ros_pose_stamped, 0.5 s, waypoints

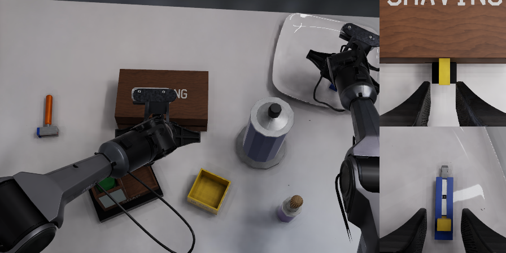R 552 -334 53, 44 -23 -87, -46 -89 0, 33. L 370 56 65, 41 4 -91, 5 -100 -2, 24. Camera 8 -37 985, 38 3 -92, 8 -100 0
right_pose: {position: {x: 0.5525, y: -0.3336, z: 0.0530}, orientation: {x: 0.938, y: -0.230, z: 0.251, w: 0.063}}
right_gripper: {position: 0.0325}
left_pose: {position: {x: 0.3702, y: 0.0558, z: 0.0649}, orientation: {x: -0.977, y: -0.024, z: -0.212, w: 0.017}}
left_gripper: {position: 0.0244}

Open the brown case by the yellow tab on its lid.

right_pose: {position: {x: 0.5525, y: -0.3336, z: 0.0531}, orientation: {x: 0.938, y: -0.231, z: 0.251, w: 0.062}}
right_gripper: {position: 0.0320}
left_pose: {position: {x: 0.3818, y: 0.0552, z: 0.0524}, orientation: {x: -0.976, y: -0.023, z: -0.218, w: 0.011}}
left_gripper: {position: 0.0222}
